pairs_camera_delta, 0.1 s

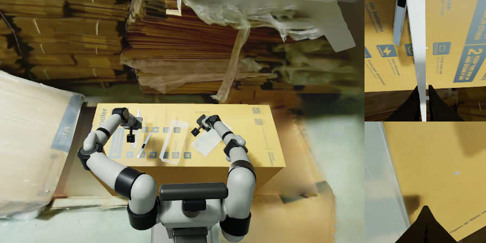R 144 32 1418, -2 26 97, -68 -71 18, 0. L -272 27 1248, -2 24 97, -100 -5 -1, 10. Camera 1221, 2 -55 -83

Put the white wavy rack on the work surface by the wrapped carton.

R: position x=-6 y=+3 z=+3 rotation rx=+0.4 ry=-1.3 rz=+0.0 | L: position x=-35 y=+1 z=+13 rotation rx=+0.0 ry=-1.1 rz=-1.6 grip=-10
